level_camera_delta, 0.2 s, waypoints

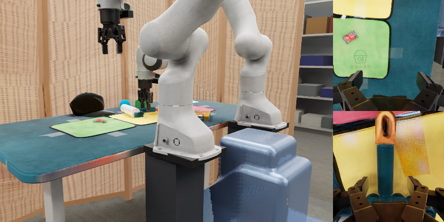R -114 257 1491, 1 100 -1, 51 -1 -86, 62. L -212 -28 1108, 2 100 2, 73 0 -68, 85. Camera 288, 0 18 98, 100 0 0

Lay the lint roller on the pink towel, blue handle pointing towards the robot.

R496505502500501500501
